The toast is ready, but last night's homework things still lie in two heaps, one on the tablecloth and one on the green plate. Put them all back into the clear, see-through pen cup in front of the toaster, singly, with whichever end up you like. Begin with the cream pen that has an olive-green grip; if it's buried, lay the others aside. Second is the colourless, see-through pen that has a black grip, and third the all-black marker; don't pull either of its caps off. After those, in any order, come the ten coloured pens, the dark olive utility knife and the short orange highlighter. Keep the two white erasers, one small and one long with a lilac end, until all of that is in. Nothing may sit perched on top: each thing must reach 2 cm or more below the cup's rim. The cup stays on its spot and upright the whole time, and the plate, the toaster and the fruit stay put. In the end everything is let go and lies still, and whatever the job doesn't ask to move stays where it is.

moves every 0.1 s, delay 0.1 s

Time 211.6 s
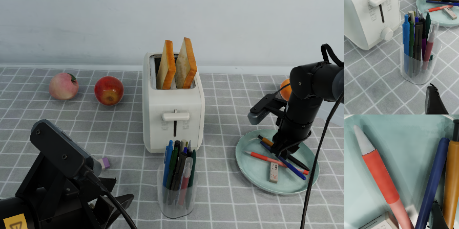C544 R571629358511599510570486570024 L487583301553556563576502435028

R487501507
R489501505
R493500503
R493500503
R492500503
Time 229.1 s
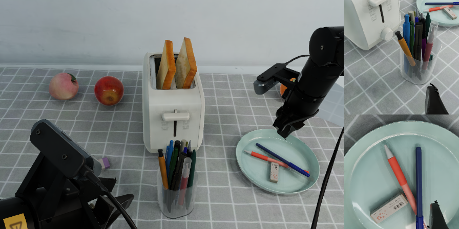C544 R566610357500599514575491566025 L487583301553556563576502435028

R508501502495500500500
R506500500496500500500
R504500499
R503499498
R503499498
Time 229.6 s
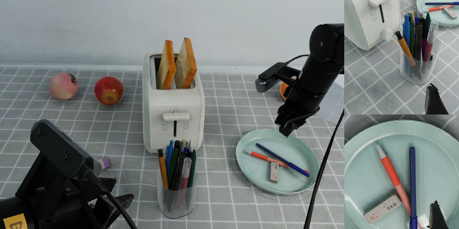C544 R568611359500599512575492566025 L487583301553556563576502435028

R503499498
R502499499
hold
hold
hold
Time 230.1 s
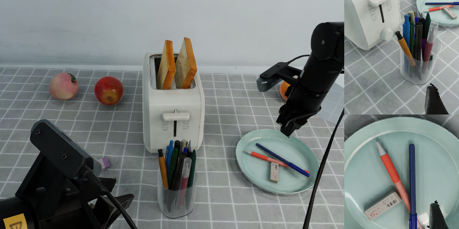C544 R568610359500599510575493566025 L487583301553556563576502435028

hold
R493507501500500500494
R486514503499500500494
R479524504497500500500
R475527504496500500500
R479522504
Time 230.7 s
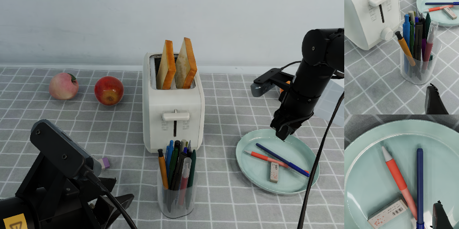C544 R565616359500600507575496566020 L487583301553556563576502435028

R486520502498500499500
R492518502498500499500
R494517502
R496514503499500499500
R496512503
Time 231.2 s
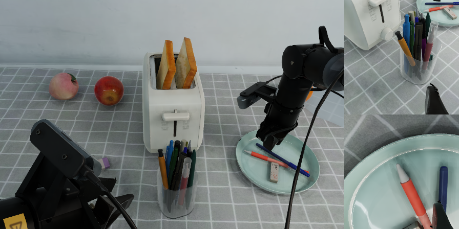C544 R562624359501600501575499567020 L487583301553556563576502435028

R496510502500500499500
R496509502
R496509502500500500500
R497509502
R497509502500500499500
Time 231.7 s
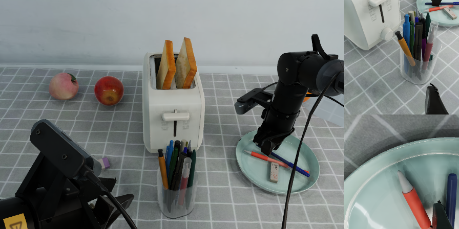C544 R561628359501600499575500566020 L487583301553556563576502435028

R497505503
R497503502
R497501501
R497501501
R497502501
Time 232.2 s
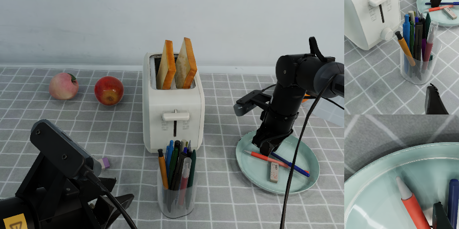C544 R561630359501600499575500566020 L487583301553556563576502435028

R497502501
R498501500
hold
hold
hold
hold
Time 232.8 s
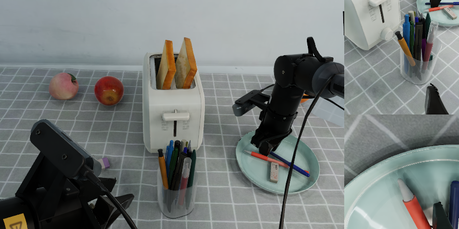C544 R561630359502600499575499566020 L487583301553556563576502435028

R499501500500499501495
R499501500500499501495
R500501500500500500494
R501501500499500500494
R501501499499500500495
R501501499499500500495
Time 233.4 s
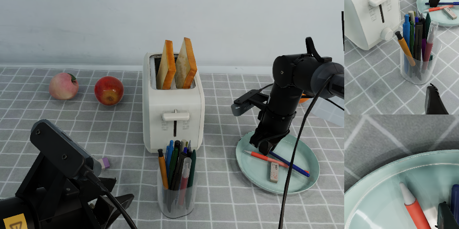C544 R560630359502600500575499567011 L487583301553556563576502435028

R501501499499500500495
R502501499499500500495
R502501499499500500495
R502501499499500500495
R501488500502500500507
R501476501504501501500
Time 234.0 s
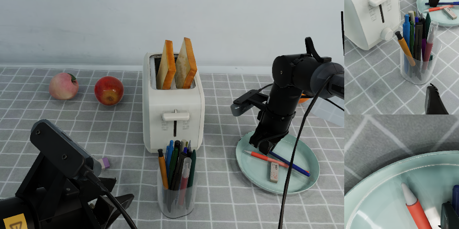C544 R560630359502600500574499567006 L487583301553556563576502435028

R498459497508501502500
R495442493513501503500
R488435483518501505500
R481434476523501506500
R475436471525501508500
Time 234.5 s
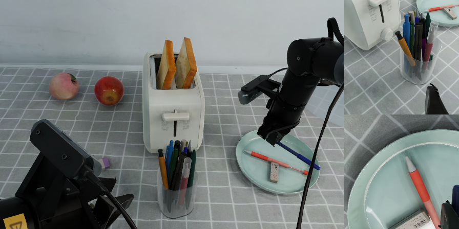C544 R559615355499599511575493566006 L487583301553556563576502435028

R472437469526501509500
R472438470526500511500
R472440471525500512500
R471444474524498513500
R470447475523498514500
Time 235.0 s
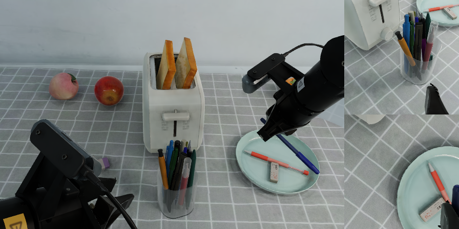C544 R549593342487590541576483562006 L487583301553556563576502435028

R468451477523497515500
R466454478522496515500
R464458481522495516500
R463460483521495517500
R461464486520495519500
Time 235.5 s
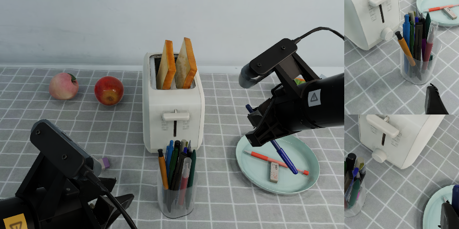C544 R536578333469572561576481562006 L487583301553556563576502435028

R459467488519494520500
R471475492514495514500
R470477493513494515500
R465478494513493517500
R457479493514492520500
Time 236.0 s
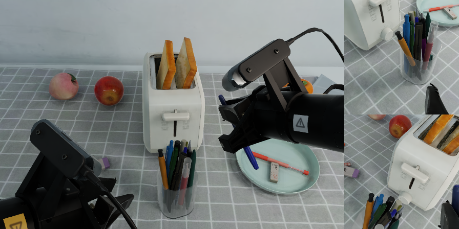C544 R522571330452552570576485563006 L487583301553556563576502435028

R453481494514493520500
R466486496511496515500
R472487498509498514500
R475488498508498513500
R475488497508497512500
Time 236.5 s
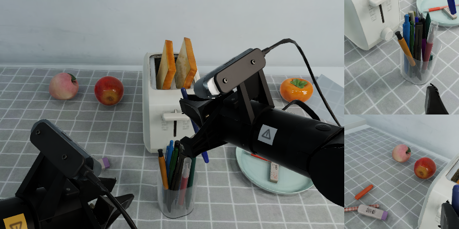C544 R507567329437531571573492568006 L487583301553556563576502435028

R478489496507497511500
R482489496506497510500
R485490496505497508500
R488491495505497507500
R489491495504498507500
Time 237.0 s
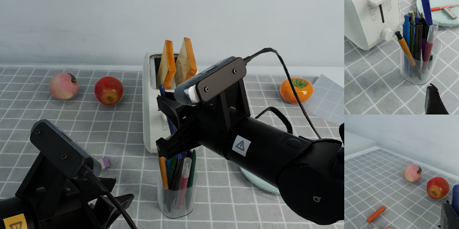C544 R499566329432519571572496569006 L487583301553556563576502435028

R489490495504498507500
R489491496504498506500
R491491496503498506500
R494490497503498505500
R496489497503499504500
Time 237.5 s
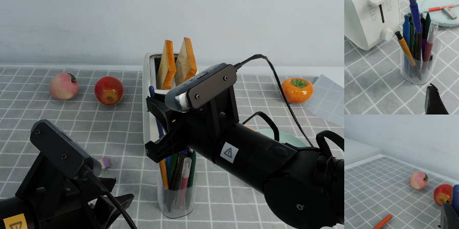C544 R495566328430514570571498571006 L487583301553556563576502435028

R497489497503499503500
R498490497502499503500
R498489497502499503500
R498489497502499503500
R498491497502499503500
R499492498
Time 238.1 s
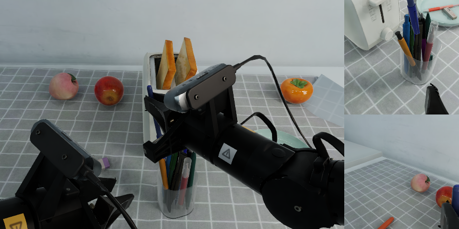C544 R494566328430512570570498571006 L487583301553556563576502435028

R500493498
R500495499
R500496499
R500497499
R500498500
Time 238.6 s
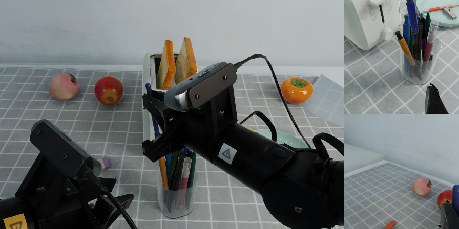C544 R494564327429510570570499572006 L487583301553556563576502435028

hold
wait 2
R502511498
R504522496500500499500
R506536494
R506549494498500498500
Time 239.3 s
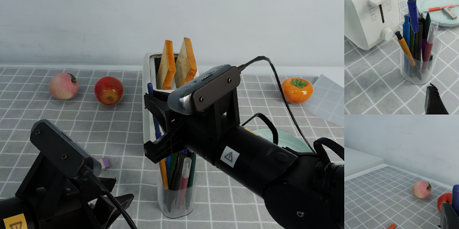C544 R495565327429508570570499571006 L487583301553556563576502435028

R506554494498500498500
R505553493498500498500
R504538495
R504534495
R504532496
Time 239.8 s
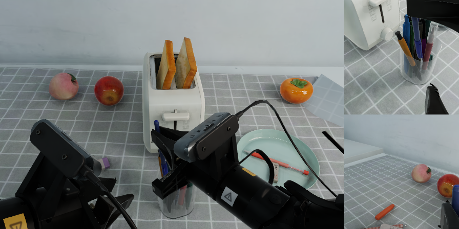C544 R497580325429508570570499571006 L487583301553556563576502435028

R504534495
R504530495498500498500
R504527496498500498500
R504524496498500498500
R503523496498500497500
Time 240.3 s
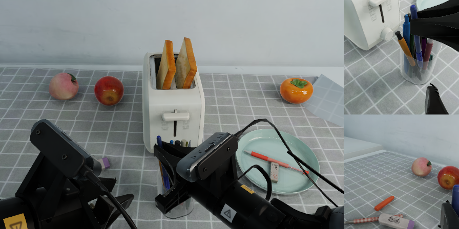C544 R498588324429508570570499571006 L487583301553556563576502435028

R503522496498500497500
R503521496498499497500
R504521497498500498500
R504521497498500498500
R504518497497500498500
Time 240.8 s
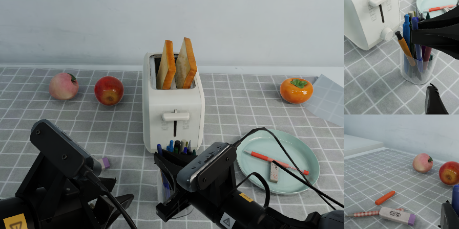C544 R498592323429508570570498571006 L487583301553556563576502435028

R504515498497500497500
R504513498497500497500
R504513498498500497500
R504513498498500497500
R504513498498500497500
R503511499
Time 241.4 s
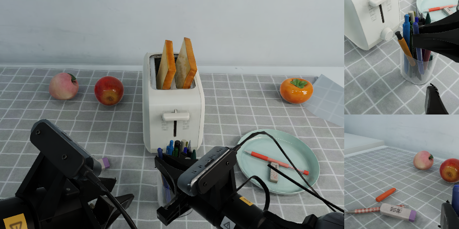C544 R498593323429509569570499572006 L487583301553556563576502435028

R502507500
R502503500
hold
hold
hold
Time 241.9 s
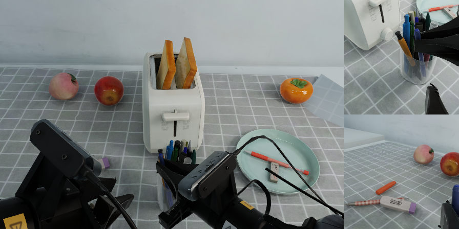C544 R499596322429511569569498572006 L487583301553556563576502435028

hold
hold
R500500501500500500517
R500500500500500500517
R500500500500500500510
hold
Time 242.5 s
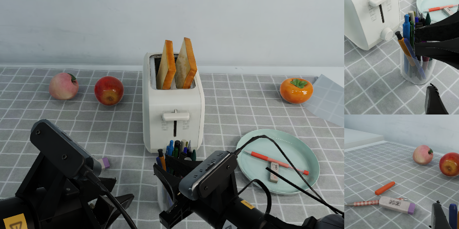C544 R499596322429510569570498572022 L487583301553556563576502435028

hold
hold
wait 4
R504492495498500499500 L494506507497498505500
R509484491497500497500 L489510515494496509500
R517476485495501495500 L483517521491495514500
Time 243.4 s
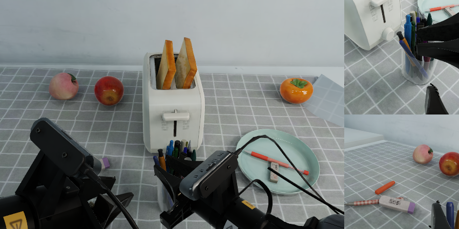C544 R500595322429512569570498572022 L486583302552557564576503436028

R522471482494501494500 L480521524488494517500
R519478485495501494500 L484519518490496514500
R526486487493503493500 L483518518489496513500
R534491489491504491500 L482519520488497514500
R534494490491505491500 L483518518489497513500
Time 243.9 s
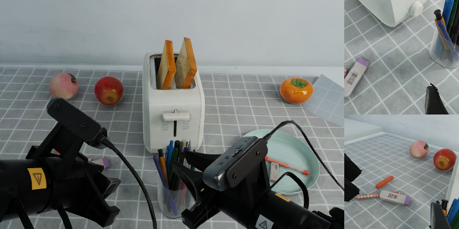C544 R508585316431522569570498571022 L479589311535573558580508441028

R538496492489506491500 L483519518487497513500
R541498492489507490500 L481520520486497513500
R536499493490506492500 L482518518487498512500
R538500492489507492500 L480519519486499512500
R541499491488508492500 L479520521484499512500
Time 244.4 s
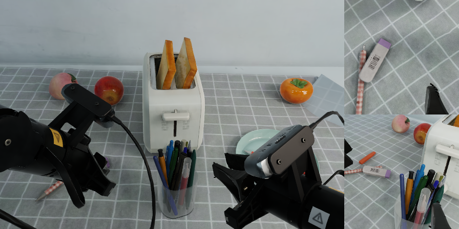C544 R523584313440539570576498565022 L473595320520587546582511443028

R534498492490507493500 L482518517486500510500
R529497492491506495500 L480520518484500510500
R525493493492506495500 L478521521482500511500
R518491495495505497500 L482517516485500509500
R509492498498504498500 L483517513485500507500
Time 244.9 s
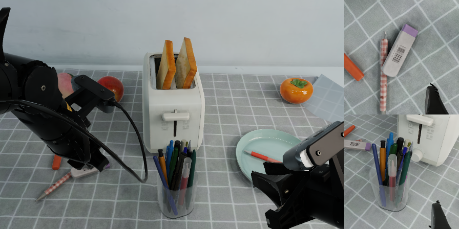C544 R537585310451554568581500559022 L465602330508596528581510442028

R504492500 L484515512486501507500
R501491501 L484515512486501506500
R499491500 L486513509488501506500
R498491500 L487511506489501505500
R498493500 L489509505490501504500
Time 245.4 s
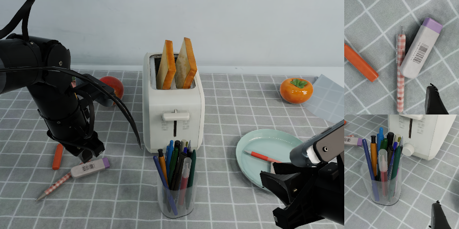C544 R539584310454556569583499556022 L460607336502599513581506441028

R499496500 L490508503491501503500
R500498500 L491507501492501503500
L492507501493501503500
L492507502493501503500
L492507502493501502500
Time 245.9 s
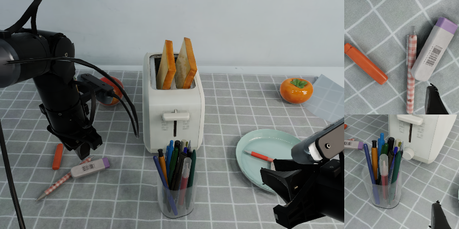C544 R539583310454555570583499556022 L458609340499600505580504440028

L493505499494501502500
L494504497496501502500
L496503496497501502500
L497502496
L497503496
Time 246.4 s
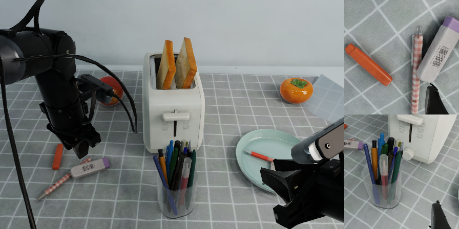C544 R539583310454555570583499556022 L457610341498600502580502440028

L497503496
L498502497
L498501498
hold
hold
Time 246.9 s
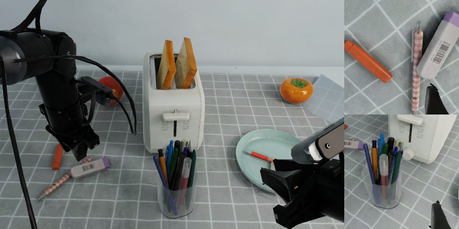C544 R539583310454555570583499556022 L456610340497600499580502439028

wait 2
L504505510501500499500
L508509521502500499500
L511514531503500499500
L514516536504500499500
L512514531504499499500
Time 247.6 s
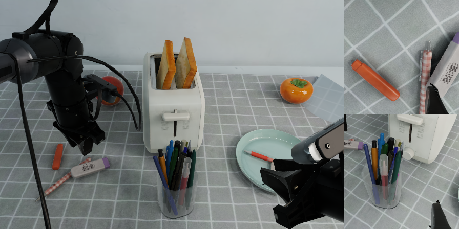C544 R539583310454555570583499556022 L458614347497600501579503439028

L511518525
L511523522500500499500
L509527514498500500500
L506529506496500501500
L503525498495500501500
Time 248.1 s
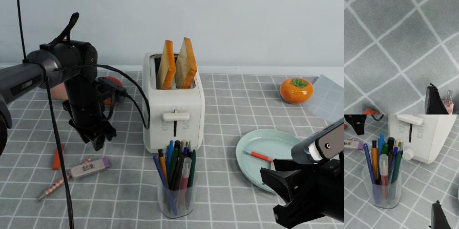C544 R539583310454555570583499556022 L460623356497600502579503439028

L501520495496500501500
L498511491
L495505489
L493503486499499500500
L491503486
